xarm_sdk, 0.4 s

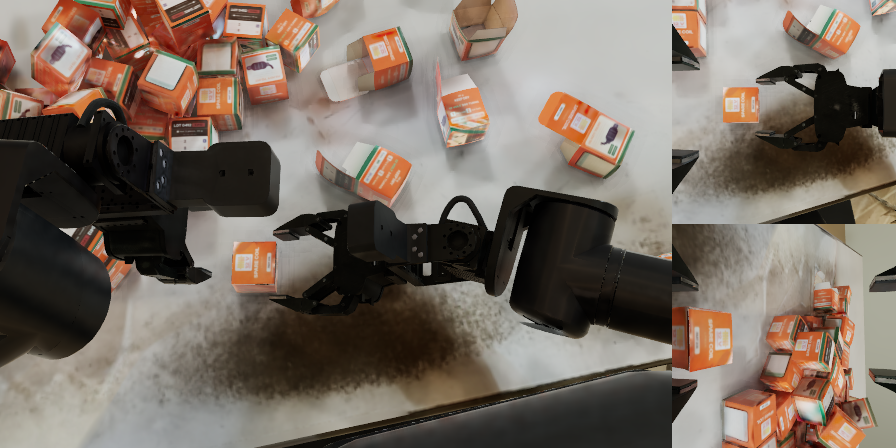R 347 67 45, 20 89 -41, 97 -23 -2, 67. L 358 134 179, -7 -24 -97, -97 23 1, 59. Camera 164 41 828, 27 -6 -96, -20 -98 0
right.set_servo_cartesian([347.3, 66.6, 44.9, -177.6, -66.0, 74.5])
right.set_gripper_position(527)
left.set_servo_cartesian([357.9, 134.0, 179.1, 179.4, -14.5, -103.2])
left.set_gripper_position(470)

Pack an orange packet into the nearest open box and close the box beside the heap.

right.set_servo_cartesian([344.2, 47.2, 95.1, -178.2, -66.4, 75.0])
right.set_gripper_position(535)
left.set_servo_cartesian([357.9, 134.2, 179.1, 179.5, -14.5, -103.1])
left.set_gripper_position(476)
